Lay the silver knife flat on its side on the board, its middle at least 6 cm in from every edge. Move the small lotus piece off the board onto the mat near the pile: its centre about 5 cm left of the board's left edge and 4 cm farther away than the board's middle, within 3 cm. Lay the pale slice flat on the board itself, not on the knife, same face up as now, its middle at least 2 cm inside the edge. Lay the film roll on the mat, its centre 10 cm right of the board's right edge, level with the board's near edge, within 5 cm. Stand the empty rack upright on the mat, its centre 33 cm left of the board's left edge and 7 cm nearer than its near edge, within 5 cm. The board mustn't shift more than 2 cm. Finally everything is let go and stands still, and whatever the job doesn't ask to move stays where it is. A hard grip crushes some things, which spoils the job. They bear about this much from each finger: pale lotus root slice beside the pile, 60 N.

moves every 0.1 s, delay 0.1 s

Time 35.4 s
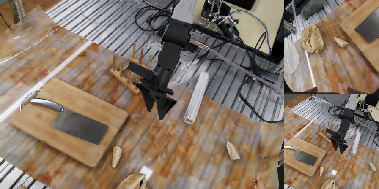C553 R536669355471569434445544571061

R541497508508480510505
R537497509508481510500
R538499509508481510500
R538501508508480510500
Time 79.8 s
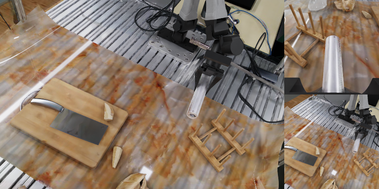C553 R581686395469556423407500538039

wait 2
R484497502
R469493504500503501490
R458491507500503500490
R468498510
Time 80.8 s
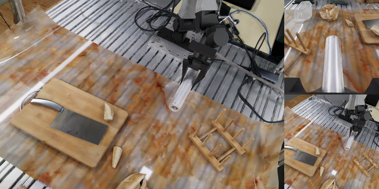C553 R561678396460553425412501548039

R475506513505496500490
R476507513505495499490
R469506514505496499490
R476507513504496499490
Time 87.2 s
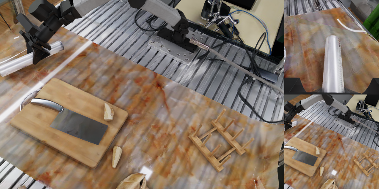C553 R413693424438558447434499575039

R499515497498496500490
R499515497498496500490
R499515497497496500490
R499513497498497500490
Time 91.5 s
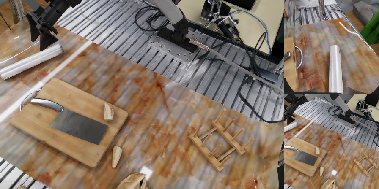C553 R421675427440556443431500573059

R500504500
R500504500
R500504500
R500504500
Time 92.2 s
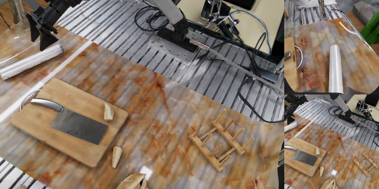C553 R421675427440556443431500573059

R499502500
R499502500
R499502500
done
